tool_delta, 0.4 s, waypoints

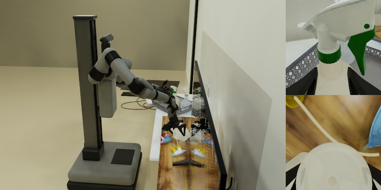R 240 837 1534, 35 92 -18, -61 37 70, 83. L 261 793 2184, 91 27 -33, -34 1 -94, 44. Base. Camera 892, 0 34 94, 100 0 0

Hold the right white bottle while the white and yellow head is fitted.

R500498499500500500459 L507507448498499496501 B500500498
